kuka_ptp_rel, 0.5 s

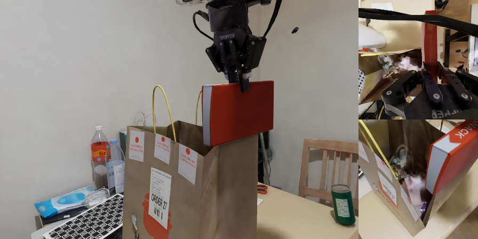R joints -86 29 118 -107 -39 85 -52, 498 62 482, 2 -26 -97, -100 2 -3, 23. Camera 170 457 491, 80 -58 -15, -59 -80 -4

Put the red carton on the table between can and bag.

PTP_REL {A1 -0.14, A2 -0.51, A3 1.09, A4 4.52, A5 0.46, A6 -3.83, A7 -2.06}
GRIP(22.7)
